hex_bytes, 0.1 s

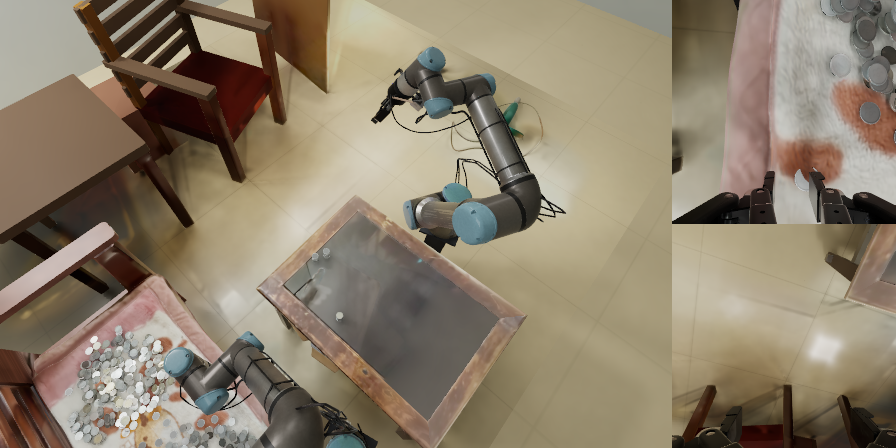R 153 946 1012, -43 88 22, -43 1 -90, 88. L -401 1330 147, 7 100 -7, -63 -1 -77, 32. Camera 1373, 0 87 50, 100 0 0

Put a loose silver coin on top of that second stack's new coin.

8008008008008008000007FD7FE825800800800A32
